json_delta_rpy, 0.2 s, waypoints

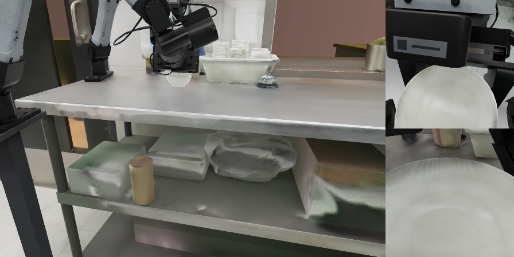R 378 -104 466, 3 94 -35, 100 -4 -2, 71. L 376 -101 517, 12 -80 -58, -99 -14 -1, 98. Camera 422 -825 557, 0 93 -37, 100 0 0

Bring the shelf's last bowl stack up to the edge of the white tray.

{"right": {"grip": 0.32}, "left": {"position": {"x": 1.4, "y": -1.5, "z": -2.2}, "rotation": {"roll": 0.2, "pitch": 0.7, "yaw": -0.3}}}
